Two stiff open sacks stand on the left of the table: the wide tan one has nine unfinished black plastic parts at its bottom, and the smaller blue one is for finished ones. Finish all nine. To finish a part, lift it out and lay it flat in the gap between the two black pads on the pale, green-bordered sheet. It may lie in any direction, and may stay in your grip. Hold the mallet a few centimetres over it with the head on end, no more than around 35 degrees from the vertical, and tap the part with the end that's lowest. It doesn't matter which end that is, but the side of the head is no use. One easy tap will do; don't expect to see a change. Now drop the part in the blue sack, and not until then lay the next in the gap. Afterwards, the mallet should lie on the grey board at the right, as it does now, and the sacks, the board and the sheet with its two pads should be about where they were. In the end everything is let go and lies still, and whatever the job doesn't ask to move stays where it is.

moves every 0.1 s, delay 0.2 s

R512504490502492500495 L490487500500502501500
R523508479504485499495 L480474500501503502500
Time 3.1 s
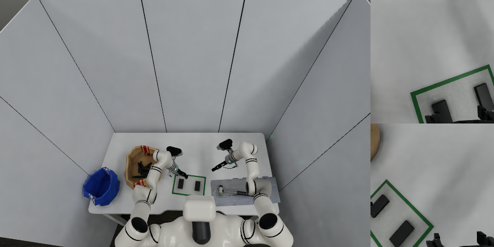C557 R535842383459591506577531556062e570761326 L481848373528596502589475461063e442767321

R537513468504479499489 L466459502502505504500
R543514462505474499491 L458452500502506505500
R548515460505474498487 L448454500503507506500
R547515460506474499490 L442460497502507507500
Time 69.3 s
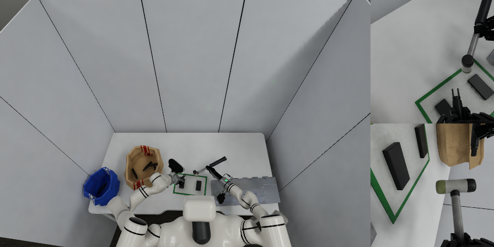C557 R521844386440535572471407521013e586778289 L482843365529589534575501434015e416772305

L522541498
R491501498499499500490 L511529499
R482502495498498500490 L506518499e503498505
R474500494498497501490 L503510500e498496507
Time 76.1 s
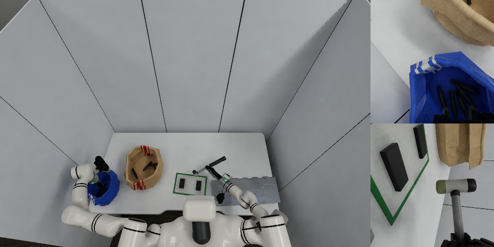C557 R520844386441535572471407521013e587778290 L361826356489598517567520429035e384738292

hold
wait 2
L507487505
L515474509501501500500
L533477523504504499500
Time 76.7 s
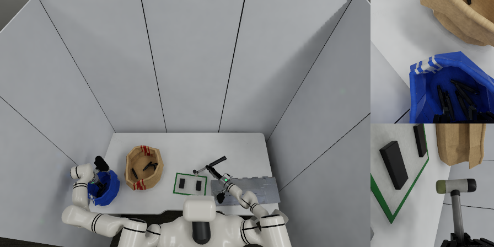C557 R520844386441535572471407521013e587778290 L361826356489598517567520429035e384738293

L548489530505506497500
L557501534506508496500
L558509534506507496500
L559512535506507496500
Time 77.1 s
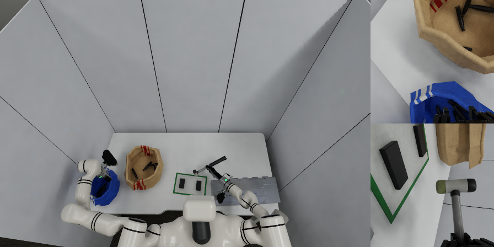C557 R520844386441535572471407521013e587778290 L376819365492597522564522427035e384737295

L561512537507508496500
L560514536507508496500
L560517535506507495500
L553529532505506496500e527530521
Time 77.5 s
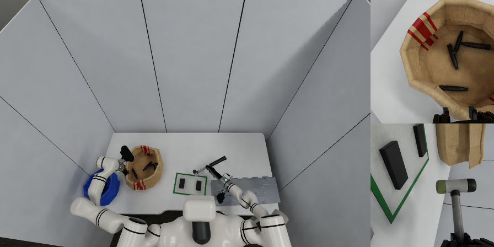C557 R520844386441535572471407521013e587778290 L403825379501595532557525422035e391745303

L546541529504504497500e532533520
L537555520502502497500
L530560518
L516537508
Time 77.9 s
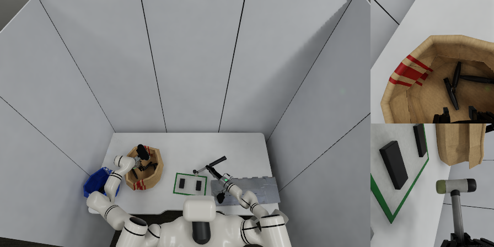C557 R520844386441535572471407521013e587778290 L421841391507593537553528420035e401755310

L509510502
L501498503
hold
hold
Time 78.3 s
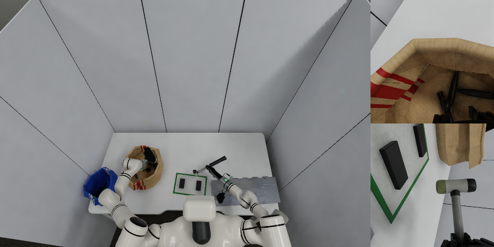C557 R520844386441535572471407521013e587778290 L425850392508593536554527420035e408761313

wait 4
L502509505
L504518510
L507522510
L507522510
L506517507
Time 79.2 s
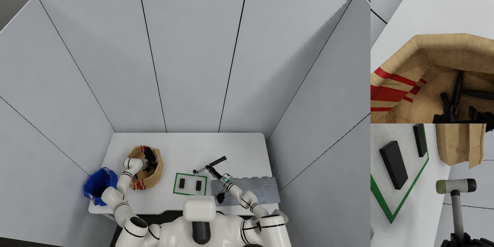C557 R520844386441535572471407521013e587778290 L425855395507593537553528420035e412761315

L506513504
L505508503500500499488
L503506502500500499488
L502503501500500499488
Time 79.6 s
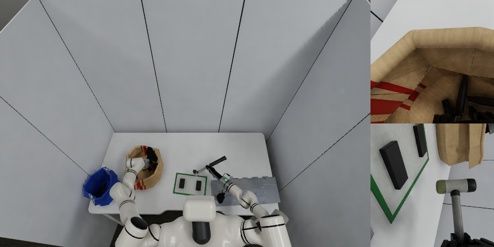C557 R520844386441535572471407521013e587778290 L426861398508593537554527420033e419761320

L502502500500500500494
L502502500500500500489
L502501500500500500491
L502501500500500500493
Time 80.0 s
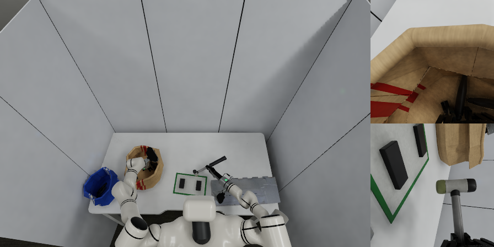C557 R520844386441535572471407521013e587778290 L427862398508593537554527420019e421761321

hold
hold
hold
L501501500500500500506
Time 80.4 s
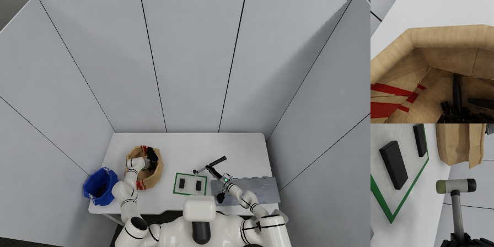C557 R520844386441535572471407521013e587778290 L427862398508593537554527420015e420761321

L495494491
L489488483
L483471480496498500500
L482455480491494500500
L484443485491493500500
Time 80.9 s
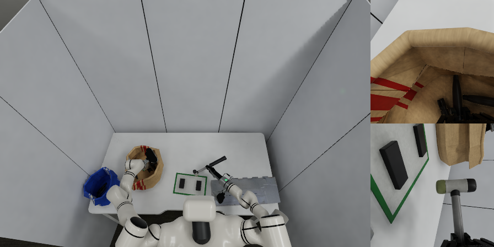C557 R520844386441535572471407521013e587778290 L425857392509594534556524421015e413760317

L484441482489492500500
L485446472488491500500
L486452463488491500500
L484462452488491500500
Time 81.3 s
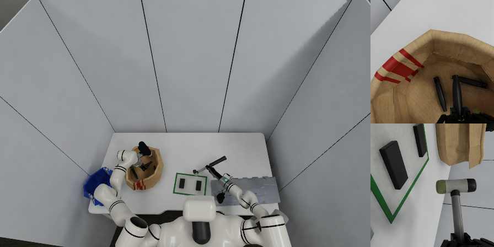C557 R520844386441535572471407521013e587778290 L420834384506598520566511426015e403751316

L482468447488490500500
L487484466492495500500
L493496490e498501497
hold
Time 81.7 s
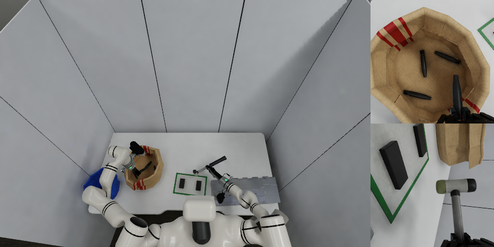C557 R520844386441535572471407521013e587778290 L414821367505600506574500433015e396744313

L500501497
L499501497
L499501498
hold
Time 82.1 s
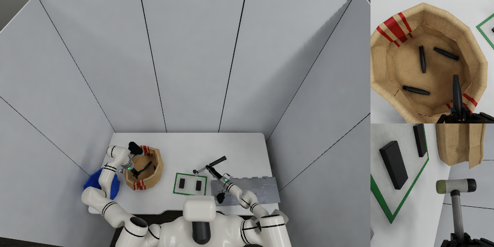C557 R520844386441535572471407521013e587778290 L414821367505600506574500433015e396745313

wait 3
L515499498503499498500
L531497498506498496500
L550497497509499493500
L561497498511499492500
L567500496511499491500
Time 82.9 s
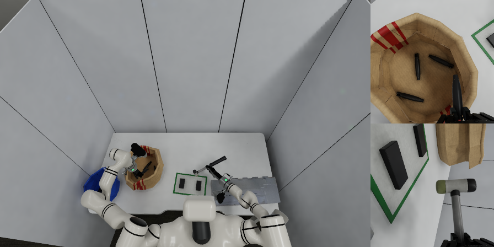C557 R520844386441535572471407521013e587778290 L426820366510599514577501436015e396749309

L567502496511499491500
L566510496509500492500
L565516497509500493500
L562526498507499494500e534538490
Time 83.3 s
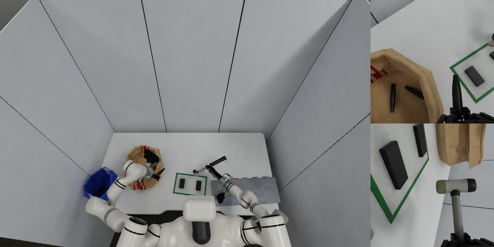C557 R520844386441535572471407521013e587778290 L449821364520594527578501438015e399758304

L559533498505500494500e538537488
L552543497502499496500
L545549497
L541551498
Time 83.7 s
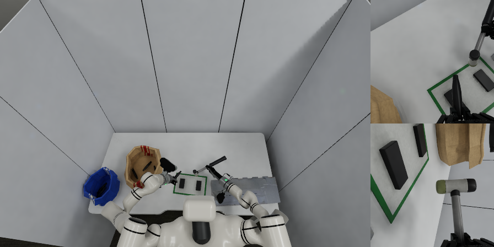C557 R520844386441535572471407521013e587778290 L472833363526590536579501438015e412772300

L540551498
L529546497
L519541498e512502505
R490502496499499500490 L508529500e501497509
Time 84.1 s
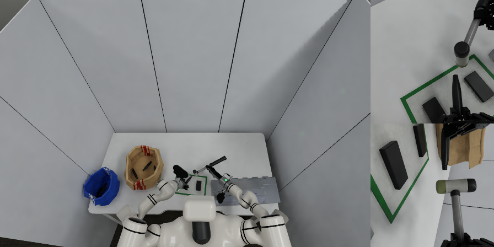C557 R520844386441535572471407521013e587778290 L488854362527589536579501439015e425779298

R481503492499497501490 L500516502
R472503490499496501490 L499510502
R472503490498497501490 L499510500
R482502493 L501506500e495496507
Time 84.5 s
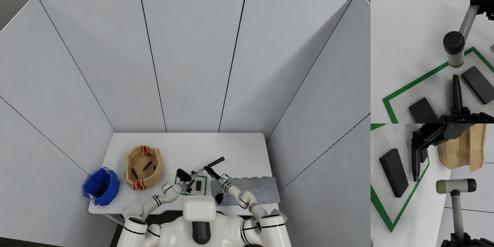C557 R516845385439536571471407522013e586778291 L491865361527589536580500439015e428779299

R493500497 L500503499e494495508
R498500500 L496502500
L496502500
L496502499
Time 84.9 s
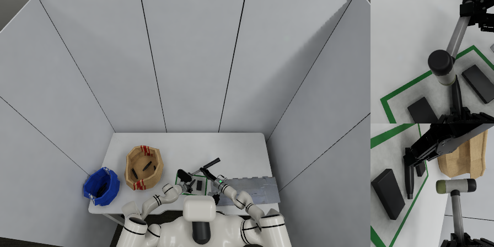C557 R511845383438537569471407523013e583779291 L492866361528589536579499439015e427779301

R498500499 L496502499
R498500499 L496502499
L497502499
L497502499
L497502499
L497502499
L497502499
L497502499
R508521494497501495490 L497502499
R517541487494501489490 L497502499
R506510496498500497490 L497502499
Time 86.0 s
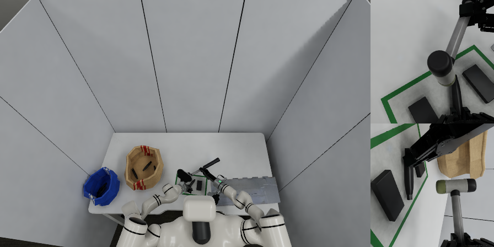C557 R511846383438537569470407523013e583779291 L492866361528589536579500439014e427778301

R489467508505499509490 L497502499
R490470508505499507490 L497502499
R499491503 L498502500
R504503500 L498502500
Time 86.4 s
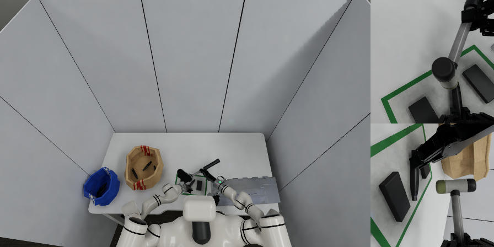C557 R510846382437537569470407523013e583779291 L492866361528589536579500439014e427778301

R503502500 L498502499
L498501499
L498501499
L498502499
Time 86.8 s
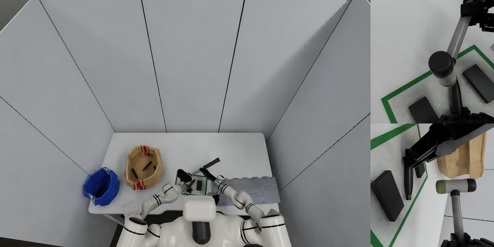C557 R511845383437536569471407522013e584779291 L492866361528589536579500439014e427778301

L498502499
L498501499
L498501499
L498502499
R507499502 L494502498
R513498504501501500490 L490501497
R524496509502503499490 L489487497
R529495510502504499490 L490472498
R520497507 L487452501e471485506
R506499502 L479443500e464479507
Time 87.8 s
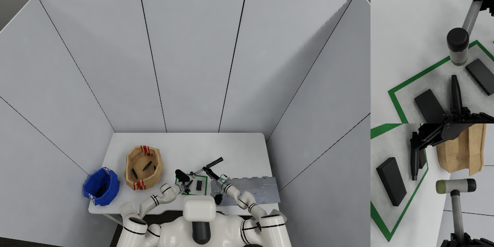C557 R517844384439536571471407522013e586778290 L488863360527590535579500439014e423777301

R499498500 L470439501
L468440499
L463444497
L460447497
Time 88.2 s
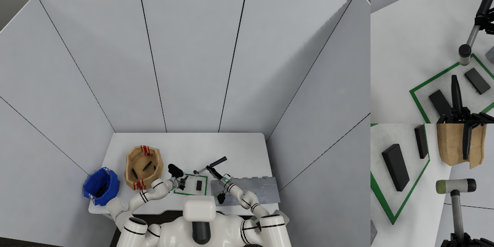C557 R521844385441536572470407522013e588778290 L477837359527590535580499440014e409768303

L451456495500500503500
L445463494499500505500
L438475493497499506500
L435483492497499507500
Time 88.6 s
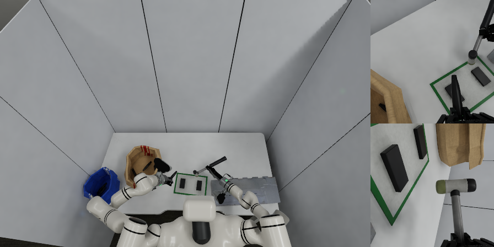C557 R521843385441535572471407522013e588778290 L462820359526590535580500440014e396756302

L432493492496498507500e480476471
L432498493496497507500e486482472
L433501490495496507500
L434500491496497507500
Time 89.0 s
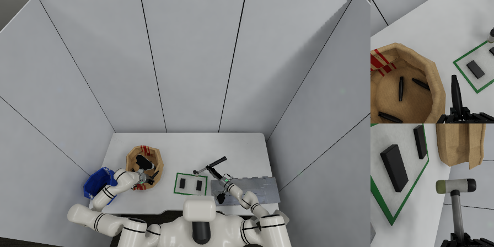C557 R521843385441535572471407522013e588778290 L432814357515594531580506440014e385742292

L433500493496497507500
L433499493496497506500
L434498493497497506500
L434499493497497507500
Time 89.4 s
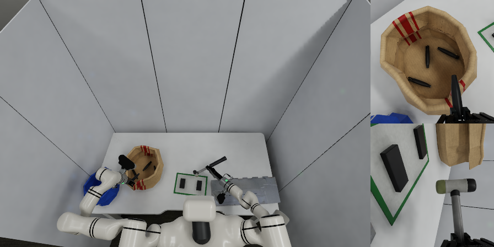C557 R521843385441536572471407522013e588778290 L407814354506597526580511441014e382736285

L435499494497497507500
L435498495497497507500e500498504
L439505496497498506500e501504508
L445513497497498505500
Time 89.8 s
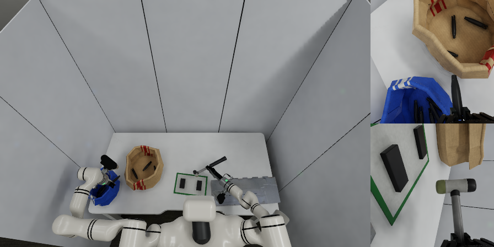C557 R521843385441536572471407522013e588778290 L379814352495598521580516443014e381732283

L463527500499498502500
L479537504
L495526503501500499516
L502509504501500500516
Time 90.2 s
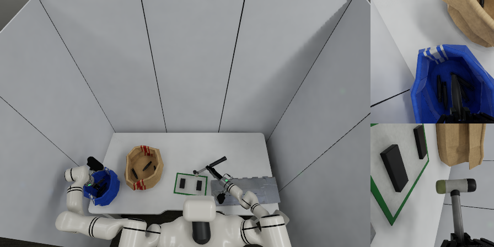C557 R521843385441536572471407522013e588778290 L358822350488598517580520444014e382735287

L502501506501501500511
L502500504
L502500503
L502500503
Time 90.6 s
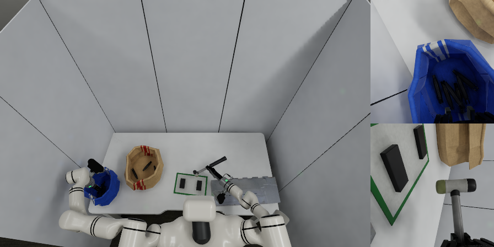C557 R521843385441536572471407522013e588778290 L357826350488598517580520444030e383738288

L502500503
L502500503
L502500503
L502500503
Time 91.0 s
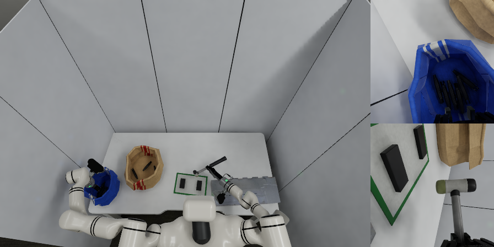C557 R521843385441536572471407522013e588778290 L357826351488598517580519444030e383738288

L502500503
L502500503
L501499502
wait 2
L510490507
L520480514
L537478523503500499500
L550481528505499497500
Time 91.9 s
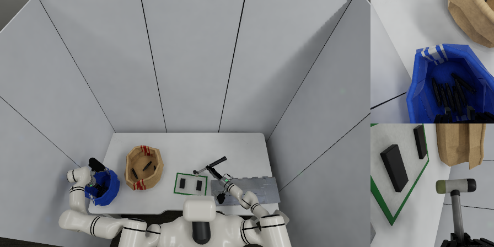C557 R521843385441536572471407522013e588778290 L360824352489598517581519444030e383737289

L558496529507500494500
L559509528509500493500
L561516526510499493500
L561516525510499492500
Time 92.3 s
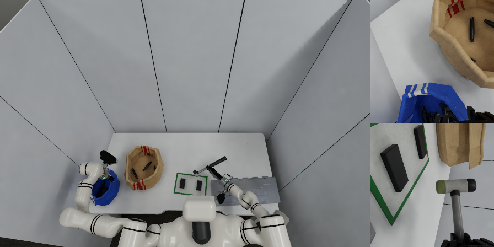C557 R521843385441536572471407522013e588778290 L381819363494597525584518448030e383738291

L558523527509500492500
L554529529508499493500e522539510
L544540531506499495500e528540516
L534550532504500496500
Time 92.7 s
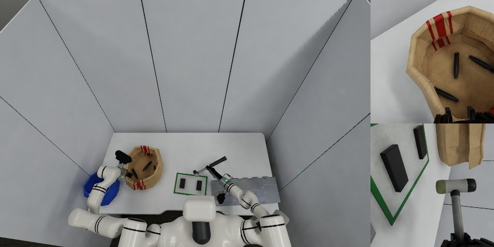C557 R521843385441536572471407522013e588778290 L404827373503593537587516453030e388749292

L519558530
L512559530
L508535517
L507510505
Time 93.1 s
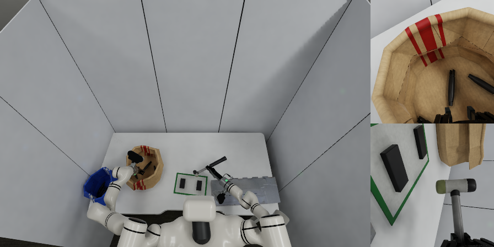C557 R521843385441536572471407522013e588778290 L415848386507591542587515453030e399762299

L502499502
hold
hold
L503506509
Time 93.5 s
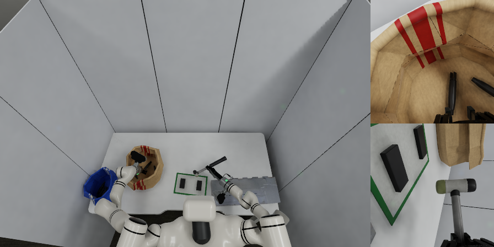C557 R521843385441536572471407522013e588778290 L417854388507591542587514454030e405764304

L506513517
L509517519
L508520516
L506517511
L505513507
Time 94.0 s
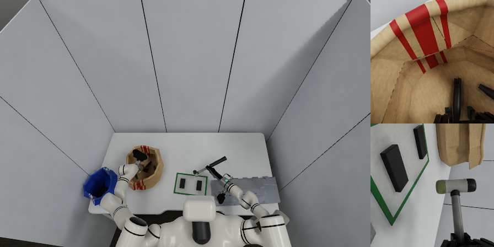C557 R521843385441536572471407522013e588778290 L418861394507591542587515453030e411765311

L503508505500499499489
L502505503500499499489
L502502502500500500485
L501501501500500500491
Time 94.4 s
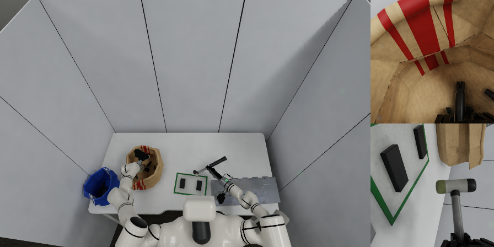C557 R521843385441536572471407522013e588778290 L419865396507591542588514454023e417764316

L501500500500500500495
hold
hold
hold
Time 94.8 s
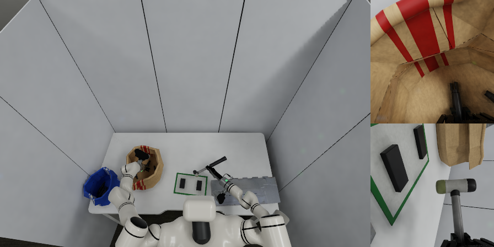C557 R521843385441536572471407522013e588778290 L419865397508590542588514454015e417764317

L499501499500500500506
hold
L499490495499500500500
L499479490498501500500
L494464483492506503500
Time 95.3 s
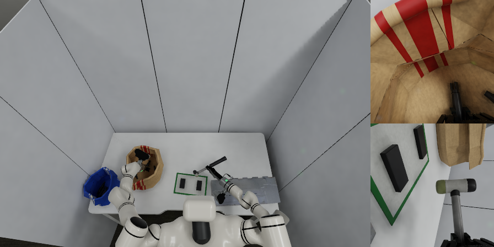C557 R521843385441536572471407522013e588778290 L420863396508591541588513454015e415763316

L491455476485509504500
L490449475486510504500
L492449473489508503500
L492453468490507503500
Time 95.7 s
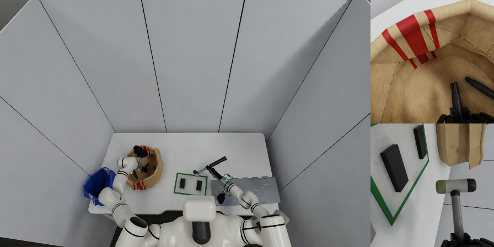C557 R521843385441536572471407522013e588778290 L419847386508597524582507443015e406757314

L491454466491506503500
L491454465491505503500
L490455465491505502500
L493473480496503501500
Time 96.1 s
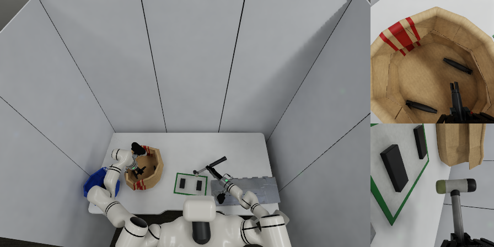C557 R521843385441536572471407522013e588778290 L416831373506599511577502436015e399748314

L496491495
hold
hold
hold
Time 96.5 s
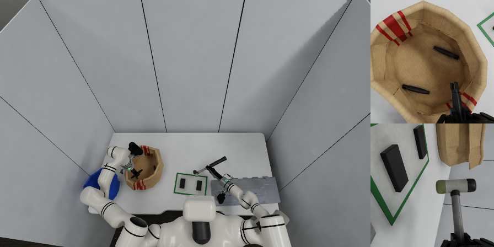C557 R521843385441536572471407522013e588778290 L414822366505600506574500433015e395743312

L516499500502500498500
L533498501505500496500
L552497501508501493500
L563496501510501491500
L569498500510502491500
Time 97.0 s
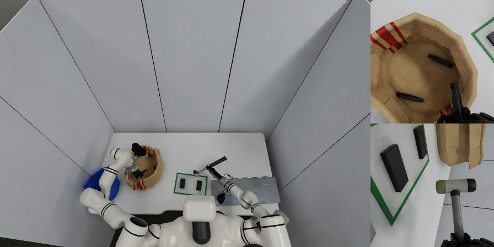C557 R521843385441536572471407522013e588778290 L426820366510599512576501434015e396747311

L568501500510502492500
L568508500510502492500
L568514500509501492500e527536496
L565525499506501493500e533538496
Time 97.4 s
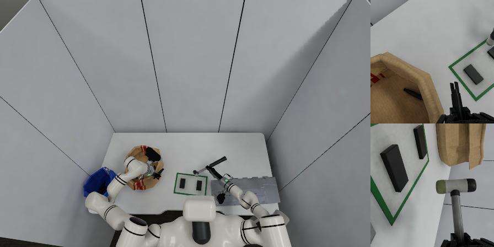C557 R521843385441536572471407522013e588778290 L450820366520595524575501434015e399754308

L563533499505502494500
L554542499503501496500
L548548500
L544552499
